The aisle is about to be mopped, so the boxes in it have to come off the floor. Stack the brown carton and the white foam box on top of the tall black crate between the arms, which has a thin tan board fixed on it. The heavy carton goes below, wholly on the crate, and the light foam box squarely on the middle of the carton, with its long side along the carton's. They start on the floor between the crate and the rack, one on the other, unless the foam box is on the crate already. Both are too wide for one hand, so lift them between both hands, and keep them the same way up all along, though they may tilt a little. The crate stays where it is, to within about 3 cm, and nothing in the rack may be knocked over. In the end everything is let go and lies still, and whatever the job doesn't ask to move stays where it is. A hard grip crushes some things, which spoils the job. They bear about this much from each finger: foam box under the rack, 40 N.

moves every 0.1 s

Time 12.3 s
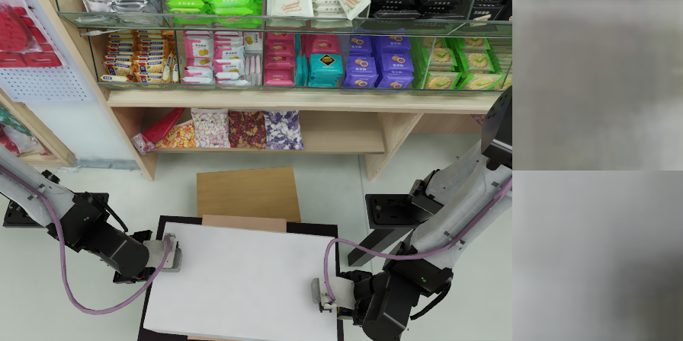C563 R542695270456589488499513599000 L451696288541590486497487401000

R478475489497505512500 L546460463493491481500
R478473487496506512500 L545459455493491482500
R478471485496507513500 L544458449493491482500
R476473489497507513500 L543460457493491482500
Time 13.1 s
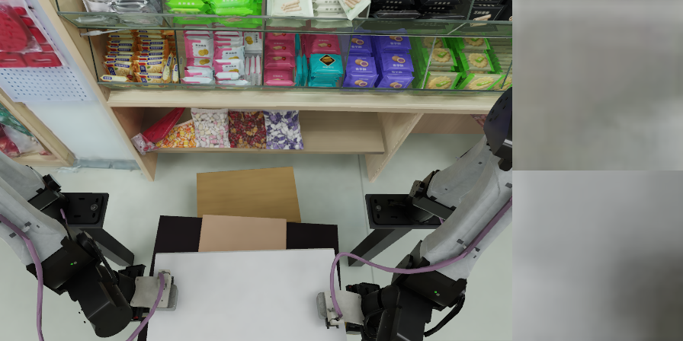C563 R543691263457589485497515599000 L451693270542590488499487401000

R473477496498508514500 L540465471494492483500
R473478499498508514500 L540467477494492483500
R472479500498509514500 L539468478494493483500
R472479500498509514500 L539468479495494483500
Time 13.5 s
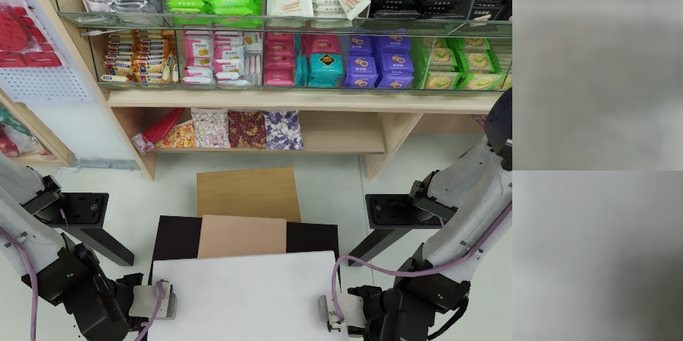C563 R544690261457589485497515599000 L451692267542590488501487401000

R472478498498509514500 L538468478495494483500
R472478498498508514500 L538468477495494483500
R472479498498508514500 L538468478495494483500
R471480500498509514500 L538469481495495484500
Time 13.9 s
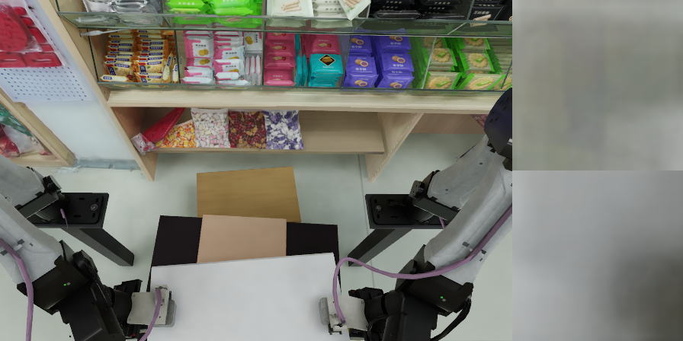C563 R544689260457589485497515599000 L451691264542590489501487401000

R471481501498509515500 L538470484495495484500
R471481501498509515500 L537471486495495483500
R471481501498509515500 L537471486495495483500
R471481502498509515500 L537471486495495483500
